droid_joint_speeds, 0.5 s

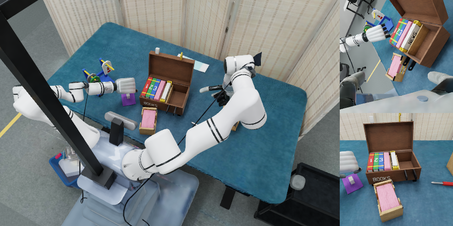R joints 61 -46 42 -77 111 63 -99, 423 -226 272, -4 85 -52, 53 -43 -73, 94, tips -5 70 144, -12 152 152, -15 87 76, -34 78 72, -51 80 66. L joints -10 -98 -50 -89 -1 -3 184, 412 208 57, 26 19 -95, 56 -83 -1, 35, tips 3 90 126, 21 123 150, 21 87 84, 37 78 73, 54 80 67. Camera -237 -341 1155, 48 22 -85, 42 -91 1

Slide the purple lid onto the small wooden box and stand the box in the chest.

[0.00, 0.00, 0.00, 0.00, 0.00, 0.00, 0.00, 0.04, 0.000, 0.000, 0.000, 0.000, 0.000, 0.000, 0.000, 0.000, 0.000, 0.000, 0.000, 0.000, 0.000, 0.000, 0.000, 0.14, -0.14, -0.02, 0.00, 0.10, 0.02, 0.11, 0.60, 0.000, 0.000, 0.000, 0.000, 0.000, 0.000, 0.000, 0.000, 0.000, 0.000, 0.000, 0.000, 0.000, 0.000, 0.000]
